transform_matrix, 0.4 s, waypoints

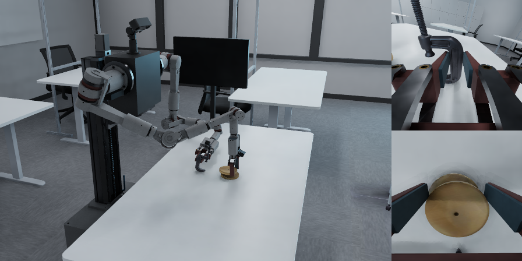R 546 -15 24, 5 -1 -100, 1 -100 1, 78. L 356 -8 63, -2 -99 -12, -98 -1 19, 21. Camera 954 -1671 865, -33 88 -34, 94 35 0
right matrix: 0.999 0.008 0.054 0.546 0.008 -1.000 -0.009 -0.015 0.054 0.010 -0.998 0.024; gripper: 0.078
left matrix: 0.193 -0.981 -0.018 0.356 -0.124 -0.006 -0.992 -0.008 0.973 0.194 -0.123 0.063; gripper: 0.021

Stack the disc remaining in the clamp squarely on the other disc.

right matrix: 0.998 0.007 0.056 0.550 0.008 -1.000 -0.009 -0.015 0.056 0.010 -0.998 0.023; gripper: 0.066
left matrix: 0.191 -0.981 -0.019 0.356 -0.124 -0.005 -0.992 -0.008 0.974 0.192 -0.123 0.063; gripper: 0.000
